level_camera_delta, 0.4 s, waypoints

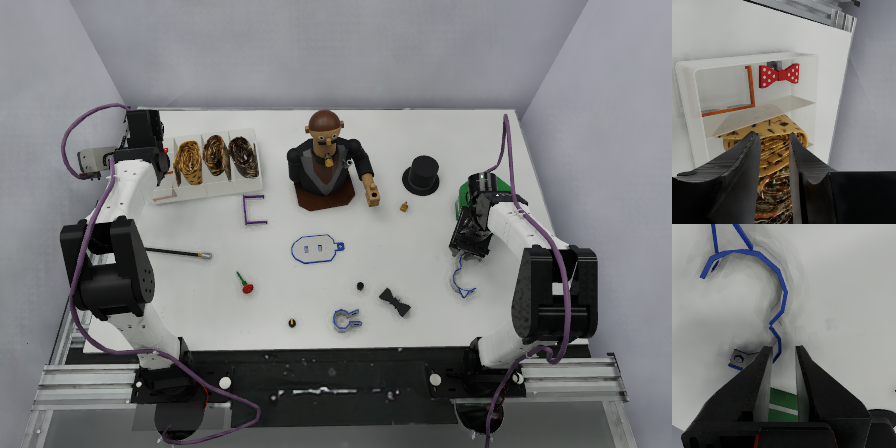R 324 924 461, 10 96 26, -93 -1 37, 21. L -415 812 628, -59 65 48, -14 -66 74, 21. Camera 962, 2 87 50, 100 -3 0

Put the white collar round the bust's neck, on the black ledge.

R501513499498500500499 L500500500500500500501
